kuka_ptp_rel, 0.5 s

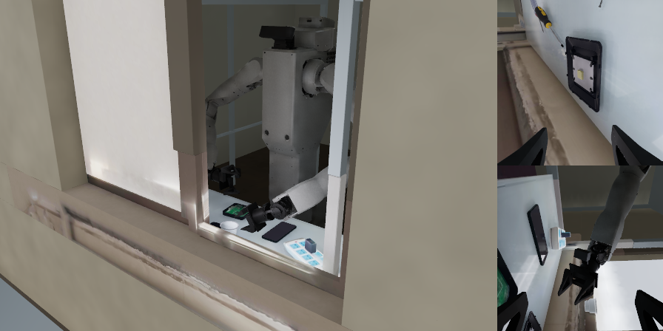R joints -12 -57 60 103 68 36 -34, 341 -65 126, 5 100 0, 4 0 100, 89. L joints 35 53 -66 -84 -55 -43 -5, 551 147 82, 15 -85 -50, -8 50 -86, 53. Camera 1693 1200 888, -70 -62 -34, -66 75 0

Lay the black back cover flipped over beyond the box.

R: GRIP(90.0)
L: PTP_REL {A1 0.32, A2 0.23, A3 -1.20, A4 -0.23, A5 -0.03, A6 0.71, A7 -0.53}
L: GRIP(53.9)
